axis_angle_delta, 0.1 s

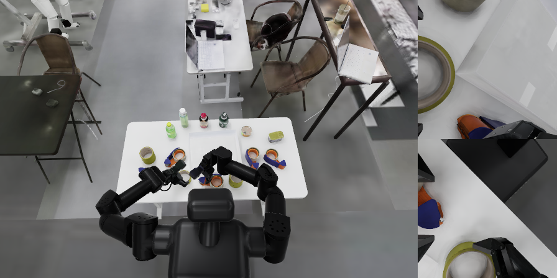R 396 60 97, -25 23 -94, 68 73 -1, 64. L 431 183 44, 37 -44 -82, -78 -63 -1, 107. Camera -100 -17 1474, 49 3 -87, 3 -100 -2

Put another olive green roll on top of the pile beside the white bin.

right position: 0.3 -0.5 2.4; rotation: 0.79 -0.58 -0.21 0.5; gripper: 6.4
left position: -0.1 -0.5 -2.2; rotation: -0.35 0.93 -0.07 0.5
